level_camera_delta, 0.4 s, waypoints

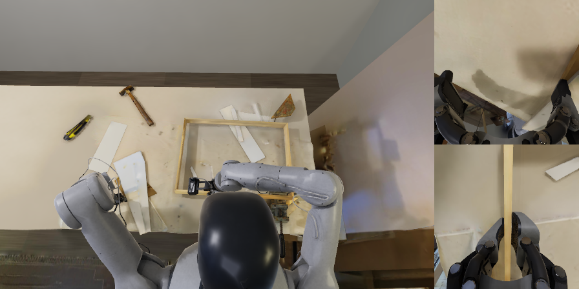R -50 1111 308, -39 92 -1, 5 3 100, 9. L -483 1151 248, -13 98 -11, 77 17 62, 121. Camera 1161, -1 90 44, 100 1 0

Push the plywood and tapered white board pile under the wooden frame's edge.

R500500500500500500491 L487499512501497501500
